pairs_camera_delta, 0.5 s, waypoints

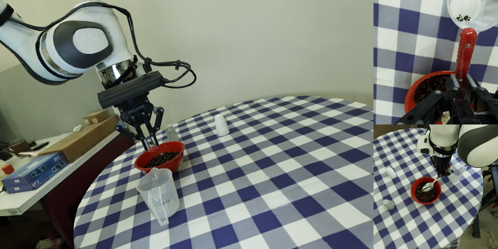R -91 54 596, 33 90 30, -91 39 -17, 14. Camera 326, -31 -90 -31

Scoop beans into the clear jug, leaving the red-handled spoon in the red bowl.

position x=+2 y=-1 z=+2 rotation rx=+0.8 ry=+0.3 rz=+0.9 grip=-14
